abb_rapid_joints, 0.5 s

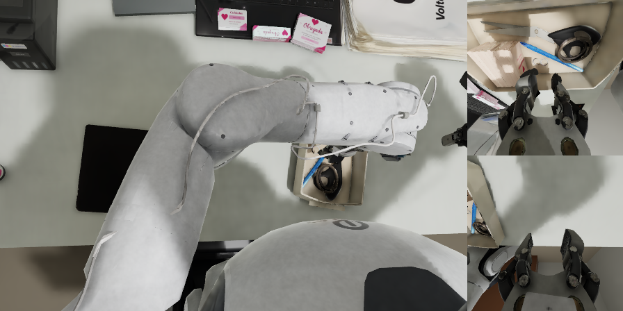R joints 67 -49 -109 -112 45 4 30, 291 -434 131, 1 0 -100, 1 -100 0, 59. L joints 8 -109 15 -64 15 -16 -73, 288 -158 72, 0 1 -100, -98 22 0, 25. Camera 143 189 861, 15 -18 -97, -2 -98 18
T_ROB_R: MoveAbsJ [67.2,-48.7,-108.6,-112.4,45.3,3.8,29.9], vmax, fine, tool0;
T_ROB_R: g_MoveTo 59.4;
T_ROB_L: MoveAbsJ [7.9,-109.3,15.1,-63.9,15.4,-16.4,-73.2], vmax, fine, tool0;
T_ROB_L: g_MoveTo 24.9;

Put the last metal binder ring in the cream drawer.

T_ROB_R: g_MoveTo 58.7;
T_ROB_L: MoveAbsJ [-0.9,-88.9,12.6,-90.3,10.8,-8.8,-75.4], vmax, fine, tool0;
T_ROB_L: g_MoveTo 23.9;
